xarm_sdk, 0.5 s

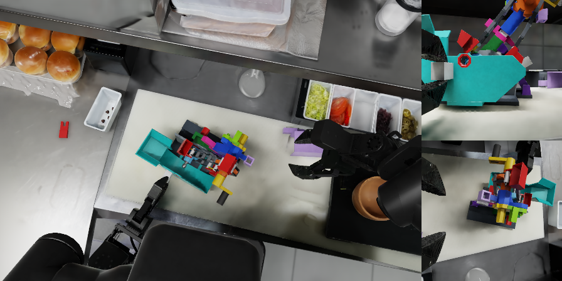R 365 -170 282, 5 52 -85, 100 -8 1, 55. L 252 154 78, 95 -30 1, 1 0 -100, 26. Camera 153 -9 1110, 23 6 -97, 23 -97 0
right.set_servo_cartesian([365.0, -170.0, 281.8, 179.2, -31.4, 85.9])
right.set_gripper_position(498)
left.set_servo_cartesian([252.0, 153.7, 78.4, -89.7, 0.2, -107.6])
left.set_gripper_position(233)

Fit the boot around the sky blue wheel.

right.set_servo_cartesian([365.1, -169.8, 281.9, 179.1, -31.4, 85.9])
right.set_gripper_position(506)
left.set_servo_cartesian([267.2, 148.6, 77.7, -89.5, 0.1, -107.4])
left.set_gripper_position(103)
